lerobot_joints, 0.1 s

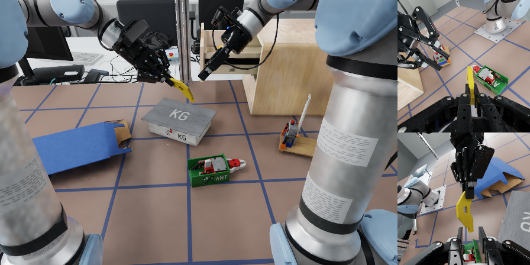R joints 90 -79 88 -74 -47 -90, 481 -60 314, -31 70 -64, 90 1 -43, 29. L joints -90 -100 -94 -102 42 -214, 472 38 303, -28 -75 -60, -78 54 -31, 9. Camera -168 -14 644, 76 -4 -65, -5 -100 -1
{"right_j1.pos": 89.9, "right_j2.pos": -78.8, "right_j3.pos": 88.3, "right_j4.pos": -73.9, "right_j5.pos": -46.6, "right_j6.pos": -90.1, "right_grip.pos": 33, "left_j1.pos": -89.5, "left_j2.pos": -100.3, "left_j3.pos": -93.5, "left_j4.pos": -102.2, "left_j5.pos": 42.0, "left_j6.pos": -214.4, "left_grip.pos": 10}

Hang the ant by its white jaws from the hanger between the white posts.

{"right_j1.pos": 92.3, "right_j2.pos": -77.2, "right_j3.pos": 82.8, "right_j4.pos": -72.1, "right_j5.pos": -47.9, "right_j6.pos": -87.1, "right_grip.pos": 34, "left_j1.pos": -89.6, "left_j2.pos": -100.3, "left_j3.pos": -93.3, "left_j4.pos": -102.5, "left_j5.pos": 41.9, "left_j6.pos": -249.4, "left_grip.pos": 0}
